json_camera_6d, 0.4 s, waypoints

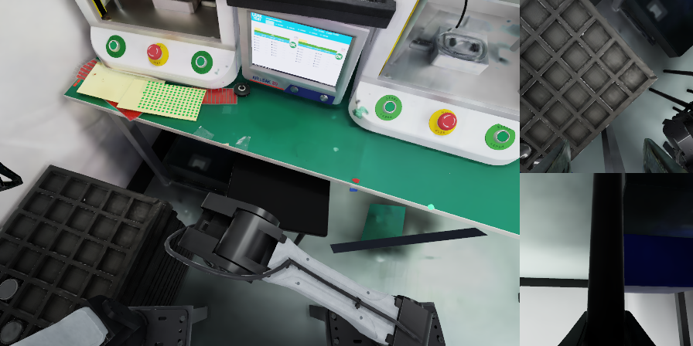R -57 141 822, 18 -37 91, -97 -19 12, 20. L -403 21 399, -8 16 98, 87 -46 15, 46. Camera 561, 0 -43 -90
{"right": {"position": [-0.057, 0.141, 0.822], "rotation": [-0.130, 0.908, 0.399, -0.974, -0.191, 0.119], "gripper": 0.020}, "left": {"position": [-0.403, 0.021, 0.399], "rotation": [-0.480, -0.871, 0.100, 0.873, -0.464, 0.150], "gripper": 0.046}}

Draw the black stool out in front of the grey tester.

{"right": {"position": [-0.091, 0.154, 0.776], "rotation": [-0.088, 0.872, 0.482, -0.996, -0.093, -0.013], "gripper": 0.000}, "left": {"position": [-0.440, 0.062, 0.435], "rotation": [-0.621, -0.774, 0.123, 0.779, -0.594, 0.198], "gripper": 0.044}}
